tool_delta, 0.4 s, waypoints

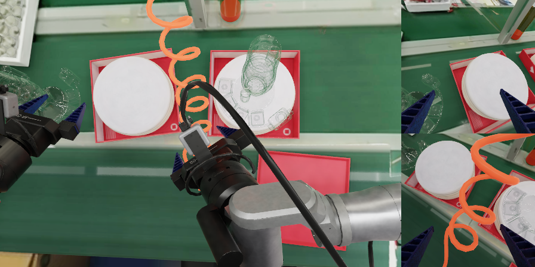R -72 673 63, -41 73 55, 83 5 56, 103. L -379 662 157, 28 57 78, 96 -14 -24, 102. Camera 852, -10 99 12, 99 10 0

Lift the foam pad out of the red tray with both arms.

R506471607516530475500 L501535581489495497501
